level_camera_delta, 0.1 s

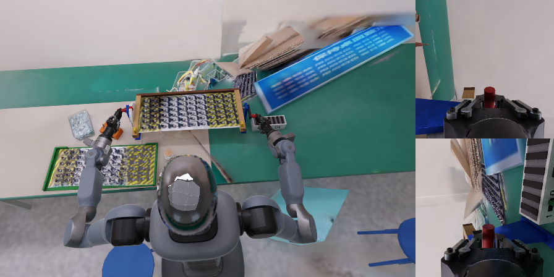R 269 1078 725, -32 33 89, 2 94 -35, 22. L -484 1032 734, 26 -1 97, 0 -100 -1, 19. Camera 1245, 0 88 47, 100 0 0

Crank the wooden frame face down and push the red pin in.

R500499501500500500478 L484500500500498500482
